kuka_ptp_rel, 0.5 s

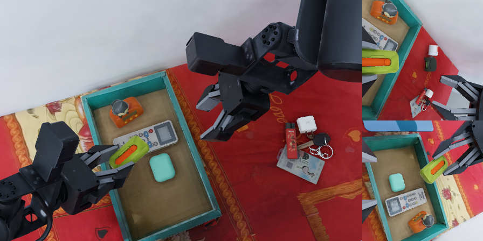R joints -57 -51 60 -124 -54 68 31, 361 -72 195, -3 55 -84, 96 -20 -17, 53. L joints 1 48 -16 -134 34 53 -30, 347 93 165, 28 -74 -61, -88 -45 14, 37. Camera 145 44 840, 34 -11 -94, -30 -95 0

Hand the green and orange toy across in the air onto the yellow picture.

R: PTP_REL {A1 25.45, A2 -8.50, A3 -24.10, A4 -5.00, A5 -38.61, A6 1.81, A7 -50.40}
R: GRIP(54.1)
L: PTP_REL {A1 28.30, A2 -10.63, A3 13.24, A4 -4.65, A5 -7.27, A6 -10.57, A7 22.77}
L: GRIP(24.1)
